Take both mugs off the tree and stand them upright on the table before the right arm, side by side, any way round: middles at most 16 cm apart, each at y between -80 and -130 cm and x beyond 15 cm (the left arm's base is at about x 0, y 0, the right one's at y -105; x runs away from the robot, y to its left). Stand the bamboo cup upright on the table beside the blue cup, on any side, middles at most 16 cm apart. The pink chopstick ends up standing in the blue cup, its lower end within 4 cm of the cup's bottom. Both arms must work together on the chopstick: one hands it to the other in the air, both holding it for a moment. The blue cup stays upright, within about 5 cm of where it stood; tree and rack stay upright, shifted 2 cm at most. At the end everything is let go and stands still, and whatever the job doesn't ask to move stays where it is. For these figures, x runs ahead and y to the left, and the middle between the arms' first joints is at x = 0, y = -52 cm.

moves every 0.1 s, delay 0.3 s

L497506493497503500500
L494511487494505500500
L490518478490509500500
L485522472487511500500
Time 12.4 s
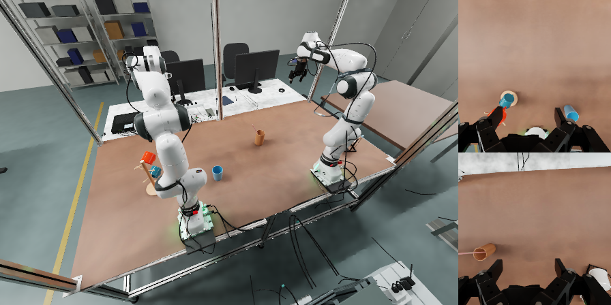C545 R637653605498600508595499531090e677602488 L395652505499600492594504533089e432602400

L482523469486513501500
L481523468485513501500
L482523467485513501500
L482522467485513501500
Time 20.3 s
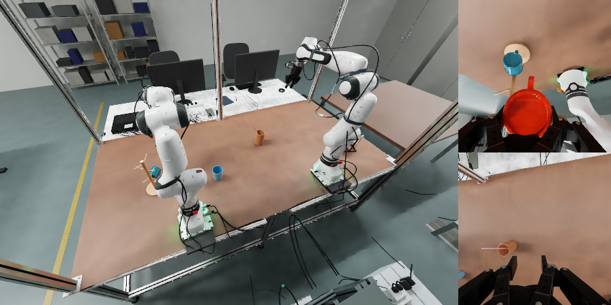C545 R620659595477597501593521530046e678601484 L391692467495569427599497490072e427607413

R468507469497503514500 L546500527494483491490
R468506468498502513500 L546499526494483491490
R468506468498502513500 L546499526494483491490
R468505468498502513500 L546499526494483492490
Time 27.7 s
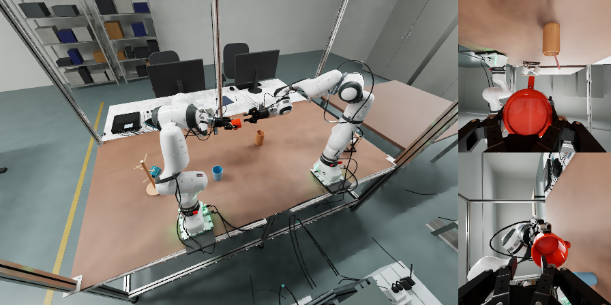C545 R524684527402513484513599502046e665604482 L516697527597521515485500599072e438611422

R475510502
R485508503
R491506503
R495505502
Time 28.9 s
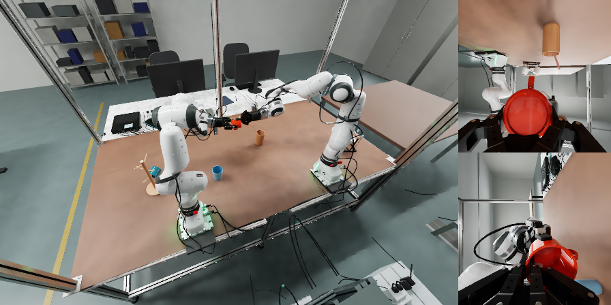C545 R512688527402516485516599502008e657607487 L515697527597521515485500599072e438611422

L502499499500500500517
L502499499500500500517
L502499499500500500517
L501499499500500500511
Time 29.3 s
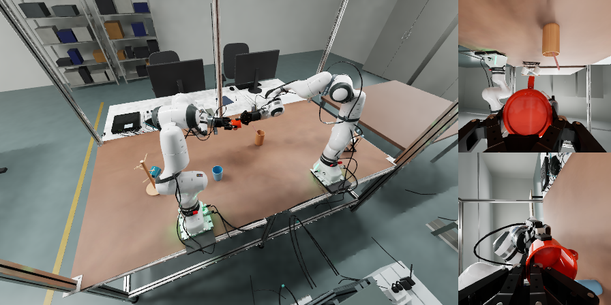C545 R512688527402516485516599502008e657607487 L515697527597521515485500599072e438611422

R510497503 L489497499
R520496506 L478495498
R529494507 L464494495501501500500
R537493507 L453493490501503501500
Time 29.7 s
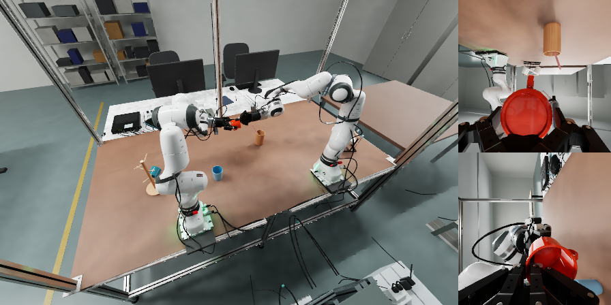C545 R511688526402516485516599502008e657607487 L516697527597521514485500599089e438611422

R540490504 L451495486501504502500
R546489504501498497493 L451500481502508503500
R551490504502496494493 L453504476502512504500
R553494507503495487493 L456508474503515505500
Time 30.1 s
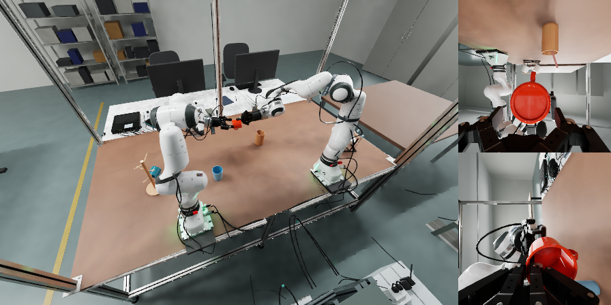C545 R514689529402517487517599502008e658607487 L508695527597519514486500599089e436611422

R554498511503496482493 L458510476504516505500
R553501513504497478493 L460513479504517505500
R551502514505497477493 L461516481504517504500
R550504514505497476493 L461518483504518503500
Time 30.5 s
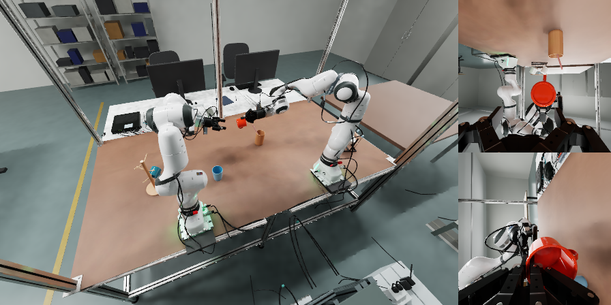C545 R525689533405527485526596506008e664604484 L494695520598522503498498600089e432611422

R550506515504497475493 L460519484505518503500
R550508516504498475493 L459519484505518503500
R549509518504498476493 L459518484505518503500
R547511518505499477493 L459517483504518503500
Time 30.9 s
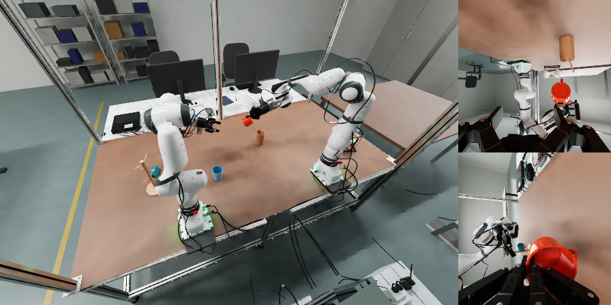C545 R536691539415550484548587514008e668602480 L483697514596525488514496599089e428614425

R546513519505499478493 L458516483504518503500
R545516518504498479493 L458516483504518503500
R545518518504498480493 L457516483505518503500
R545520516503497481493 L457516483505518503500
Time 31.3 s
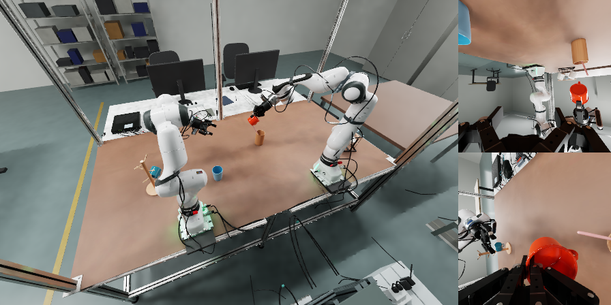C545 R546695545429569486566572521008e671602479 L473701509592528473530493595089e424618430

R544522515502497482493 L457516482505518502500
R543525515501497482493 L456516482504518502500
R542527516501497483493 L456516482504518502500
R541530517501497483493 L456516483504518503500
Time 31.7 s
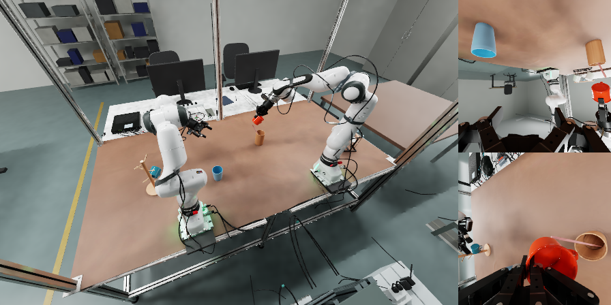C545 R555700551442580489576559528008e671602479 L462704504586532460545491589089e421622434

R540532517501497483493 L456515483504518503500
R540532517501497484493 L455515483504518502500
R539532517500497484493 L455514482504518502500
R540532516500497485493 L455515482504518502500
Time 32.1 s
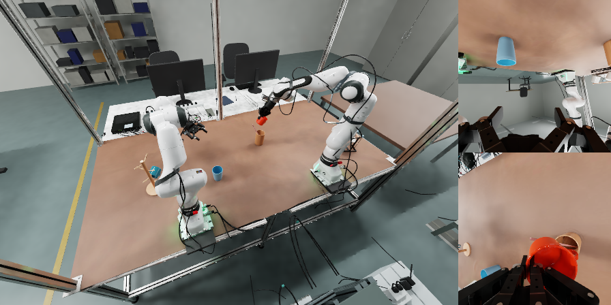C545 R564707555453588491582547533008e670602481 L451707498577536448559490580089e419626437

R540532516500498485493 L455514482504518502500
R540533516501498485493 L455514482503518502500
R540533516501498485493 L455513482503518502500
R539533516501498486493 L454513482503518502500
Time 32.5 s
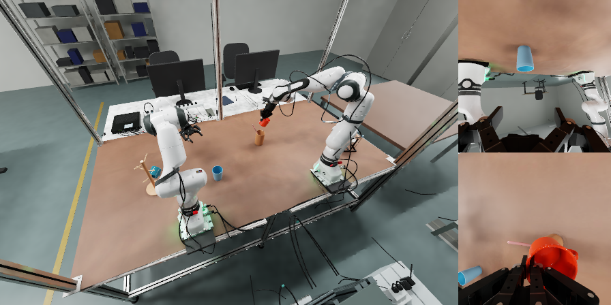C545 R571715560463593493585537538008e668603485 L440710493567540437571489569089e418629439

R539533517501498487493 L454513482503518501500
R538533518502498487493 L455512482503517501500
R538534518502497487493 L455512482503517501500
R538534518502497488493 L455512482503518502500
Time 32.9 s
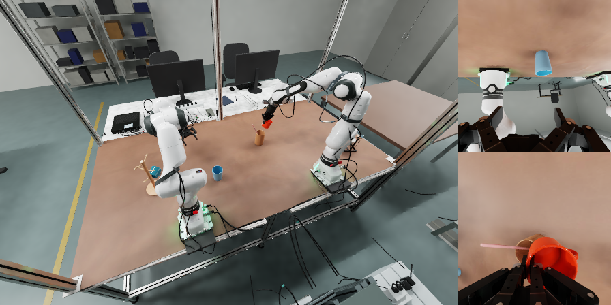C545 R578724564473596493586527543008e666605489 L429714488554543428582490556089e417631441

R538534518502497488493 L455511481503518502500
R538534518503497489493 L455511481503518501500
R538534518503497489493 L456512481503518501500
R538534517502497489493 L457513481503518502500
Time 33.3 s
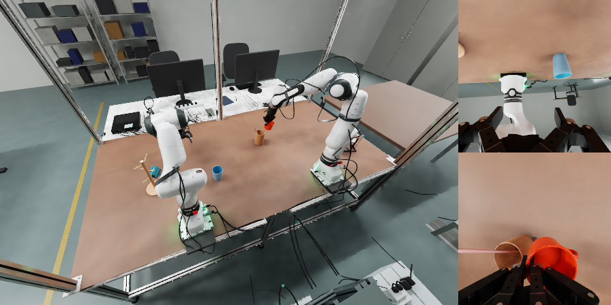C545 R585733569482598495586519547008e663607494 L418717483541547422590491542089e417631441

R539535516502497489493 L457514479504518502500
R539534516502496489493 L458513478504518502500
R538534516502496489493 L459511476504519502500
R535530514502496490493 L459509474504519502500
